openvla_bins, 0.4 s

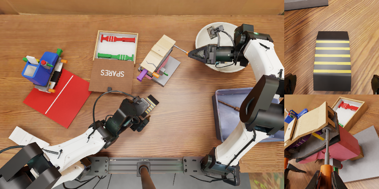R 195 -159 708, -91 -8 42, 42 -32 85, 14. L -5 68 772, 50 -26 83, 71 67 -21, 80. Camera 816, 1 -30 -95

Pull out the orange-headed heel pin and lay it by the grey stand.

130 136 129 122 127 127 0 128 128 128 128 128 128 211
